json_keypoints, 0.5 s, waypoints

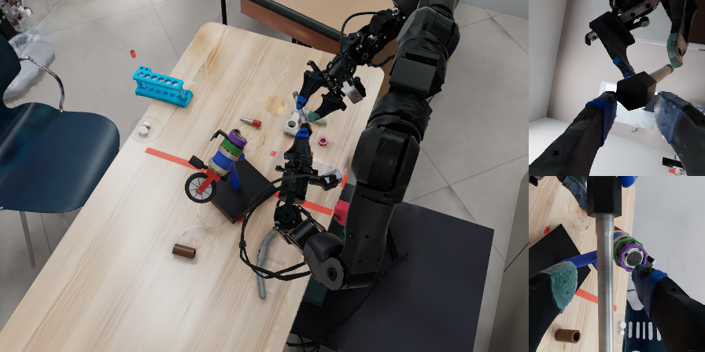R 208 -67 256, 33 87 -35, 53 14 84, 39. L 191 -6 259, 18 -94 28, 4 -27 -96, 27. Camera -20 739 1240, 21 -52 -83, -93 -38 0
{"right": {"points": [168.5, -171.4, 298.4, 192.7, -70.6, 231.2, 224.0, -62.5, 280.4]}, "left": {"points": [169.9, 106.9, 225.8, 192.4, -12.8, 236.6, 190.4, 0.0, 281.4]}}

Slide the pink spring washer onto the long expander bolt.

{"right": {"points": [172.3, -163.0, 294.8, 196.4, -62.5, 226.7, 228.5, -54.2, 277.1]}, "left": {"points": [169.8, 107.0, 225.7, 191.7, -9.1, 249.3, 190.8, -3.6, 268.5]}}
